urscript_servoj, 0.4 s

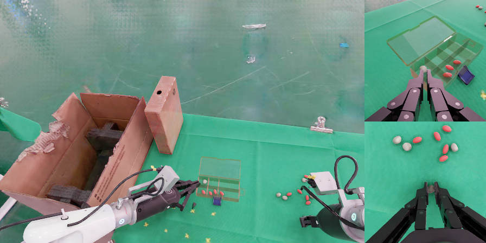R joints 79 -61 -76 70 -125 -60 117, 491 -195 17, 30 8 -95, 26 -97 0, 12. L joints -46 64 20 -35 64 45 21, 532 140 40, 64 -57 -52, -67 -75 0, 4. Camera 227 28 725, 62 24 -75, 22 -97 -12
servoj([1.3852, -1.0586, -1.3263, 1.2294, -2.1873, -1.0516, 2.0497]) # right
rq_move(223) # right
servoj([-0.8061, 1.1238, 0.3430, -0.6029, 1.1187, 0.7936, 0.3663]) # left
rq_move(243) # left

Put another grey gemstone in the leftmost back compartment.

servoj([1.4282, -1.0812, -1.3268, 1.2786, -2.1893, -1.1185, 2.0998]) # right
rq_move(255) # right
servoj([-0.8035, 1.1223, 0.3525, -0.6071, 1.1284, 0.7834, 0.3553]) # left
rq_move(246) # left
